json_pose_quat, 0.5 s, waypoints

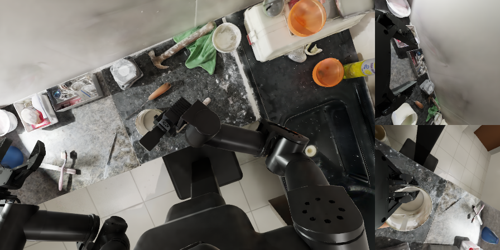R 226 69 90, -21 46 -86, 90 43 1, 14. L 373 434 279, 74 -35 -58, -40 -92 4, 103. Camera 286 -99 880, -9 6 -99, -34 -94 -3
{"right": {"position": [0.226, 0.069, 0.090], "rotation": [0.217, -0.516, -0.816, -0.143], "gripper": 0.014}, "left": {"position": [0.373, 0.434, 0.279], "rotation": [0.110, 0.872, -0.172, 0.445], "gripper": 0.103}}

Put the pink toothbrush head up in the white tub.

{"right": {"position": [0.226, 0.067, 0.092], "rotation": [0.216, -0.516, -0.816, -0.144], "gripper": 0.040}}
